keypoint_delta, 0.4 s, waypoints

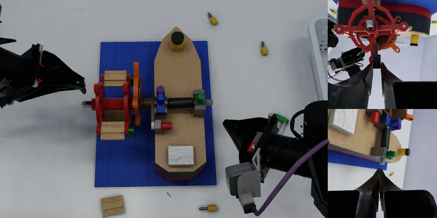R 123 710 249, -85 40 35, -17 -83 54, 0. L -156 690 323, 69 72 -4, -2 8 100, 12. Camera 860, 1 93 37, 100 -1 0

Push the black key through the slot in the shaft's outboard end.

R500500500500501500500501500 L502514497504496482504496506
